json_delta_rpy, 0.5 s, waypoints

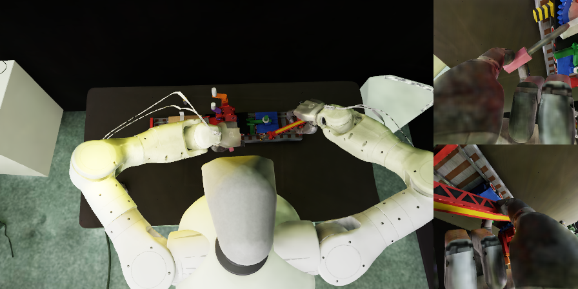R 440 -246 167, -5 23 -97, -97 -25 0, 14, tips -28 -86 195, -26 -105 196, -15 -76 99, 4 -80 92, 22 -87 79. L 379 -6 159, 10 1 -99, 33 -94 2, 14, tips -31 93 191, -30 114 191, -12 79 97, 5 80 91, 24 86 80. Camera 3 52 1301, 32 -1 -95, -7 -100 -1

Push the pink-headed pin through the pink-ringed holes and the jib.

{"right": {"position": {"x": 24.1, "y": 10.6, "z": 8.8}, "rotation": {"roll": -0.6, "pitch": -0.2, "yaw": -2.2}, "grip": 0.00, "middle": {"middle_x": 0.1, "middle_y": 0.1, "middle_z": 0.1}, "ring": {"ring_x": 0.0, "ring_y": 0.1, "ring_z": 0.1}}, "left": {"position": {"x": 8.7, "y": -19.1, "z": 7.3}, "rotation": {"roll": 0.0, "pitch": -0.3, "yaw": -5.1}, "grip": 0.01, "thumb": {"thumb_x": -0.4, "thumb_y": -0.7, "thumb_z": 0.4}, "index": {"index_x": 0.1, "index_y": -0.5, "index_z": -0.3}, "middle": {"middle_x": 0.1, "middle_y": -0.1, "middle_z": 0.1}}}
